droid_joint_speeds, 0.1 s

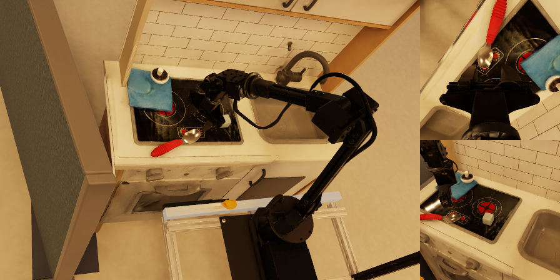R joints 28 10 30 -2 45 78, 261 132 150, 5 -2 -100, 74 67 2, 40. Camera -213 495 916, 44 -40 -80, -17 -92 36

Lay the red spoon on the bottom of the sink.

[0.30, 0.29, -0.03, 0.01, -0.18, 0.94, 0.42]
